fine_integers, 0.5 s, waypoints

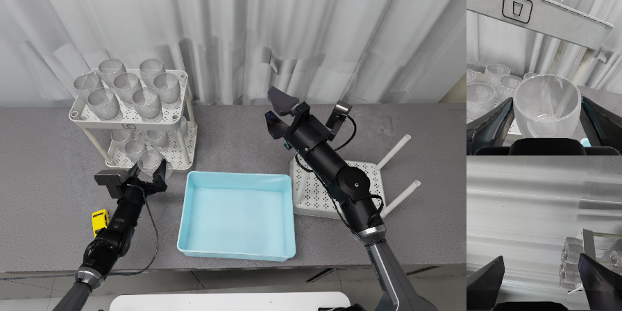R 405 -99 398, 81 58 8, 12 -3 -99, 81. L 387 213 183, 96 -22 -15, -16 -94 31, 70. Camera 1 -8 852, 52 -1 -85, -2 -100 0
40498,-9879,39847,-14072,6502,-8377,8117,38677,21267,18322,21474,1050,17748,6979

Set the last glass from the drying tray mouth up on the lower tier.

41803,-9571,39332,-14005,6767,-8375,8134,40251,22790,11820,24320,-2214,17962,5948
